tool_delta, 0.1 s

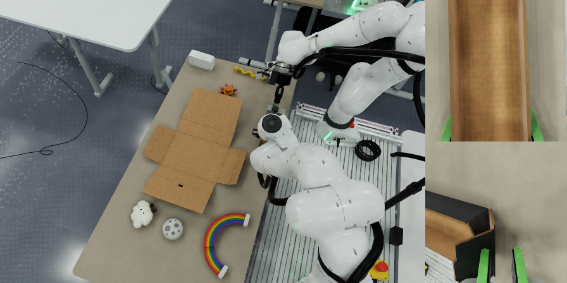R 296 1128 857, -17 82 -55, 24 58 78, 20. L 249 1158 703, 12 91 40, 96 0 -29, 55. Camera 1169, 0 86 51, 100 0 0

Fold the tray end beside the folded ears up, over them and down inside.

R500488509500500500501 L500500500500500500495
